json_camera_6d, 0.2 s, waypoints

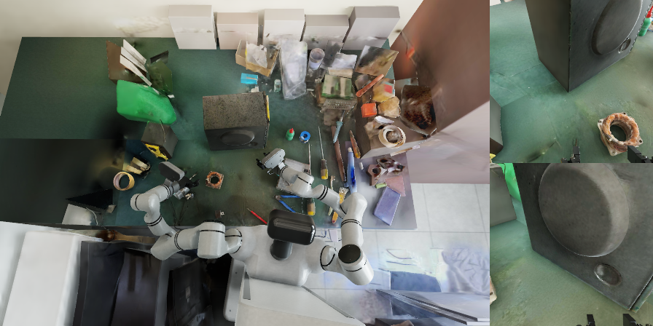R 83 -22 1374, -43 -30 85, 76 -63 16, 41. L -239 64 1287, 33 -22 92, 83 53 -18, 64. Camera 1403, -1 -28 -96
{"right": {"position": [0.083, -0.022, 1.374], "rotation": [-0.488, -0.715, -0.501, 0.759, -0.631, 0.162], "gripper": 0.041}, "left": {"position": [-0.239, 0.064, 1.287], "rotation": [0.444, -0.823, -0.355, 0.832, 0.526, -0.178], "gripper": 0.064}}

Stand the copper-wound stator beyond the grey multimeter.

{"right": {"position": [0.057, -0.012, 1.370], "rotation": [-0.526, -0.692, -0.495, 0.724, -0.669, 0.166], "gripper": 0.040}, "left": {"position": [-0.239, 0.064, 1.287], "rotation": [0.444, -0.823, -0.355, 0.832, 0.526, -0.178], "gripper": 0.064}}
